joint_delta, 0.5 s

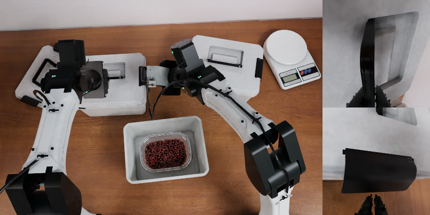R joints 27 120 94 -21 -28 -59, 453 71 139, 31 68 -67, 92 -5 39, 0. L joints 1 103 88 -47 13 -90, 444 215 176, 46 -22 -86, 88 1 47, 7. Camera 82 26 913, 33 3 -94, -3 -100 -4

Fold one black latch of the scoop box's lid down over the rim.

R500495499509501502500 L500500501500500492493
